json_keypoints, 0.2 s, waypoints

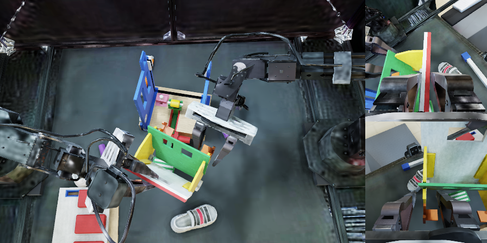R -49 -71 212, -59 29 -75, 48 87 -4, 35. L -113 49 264, -13 -77 -62, -83 43 -36, 11. Camera -231 -17 837, 39 0 -92, -3 -100 -1
{"right": {"points": [22.1, -105.7, 302.1, -62.1, -95.0, 212.8, -35.3, -46.5, 210.6]}, "left": {"points": [-97.0, 141.4, 338.7, -125.6, 55.1, 258.9, -100.2, 42.0, 269.8]}}

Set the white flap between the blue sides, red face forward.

{"right": {"points": [39.8, -126.8, 319.3, -43.1, -106.8, 230.3, -14.4, -58.6, 232.1]}, "left": {"points": [-97.0, 141.4, 338.6, -121.2, 52.8, 260.7, -104.6, 44.3, 267.8]}}
